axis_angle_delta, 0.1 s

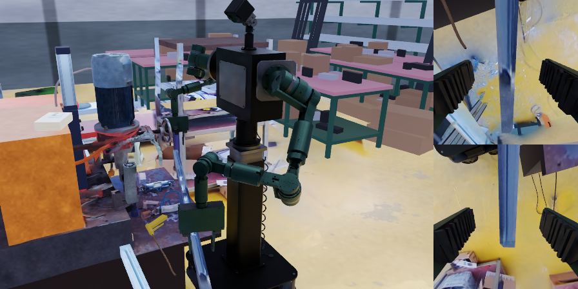R 117 -585 122, 2 12 -99, 96 -28 -1, 71. L 417 448 123, 1 -1 -100, -96 27 -1, 71. Base. Camera 861 1465 904, -42 -84 -34, -90 44 0

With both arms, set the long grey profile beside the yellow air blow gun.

right position: 0.0 0.0 -0.2; gripper: 7.0
left position: 0.0 0.1 -0.1; rotation: 0.65 -0.20 0.73 0.1; gripper: 7.0
base: 0.0 0.0 0.0
